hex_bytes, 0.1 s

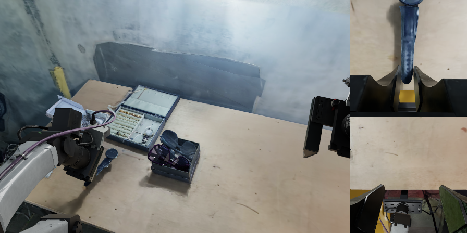R 305 400 275, 14 88 46, 95 2 -32, 87. L -249 643 376, 14 91 40, 93 2 -37, 19. Camera 717, 0 72 69, 100 0 0

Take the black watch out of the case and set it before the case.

8008008008008008000007CE7FF87180480E7FDFFF
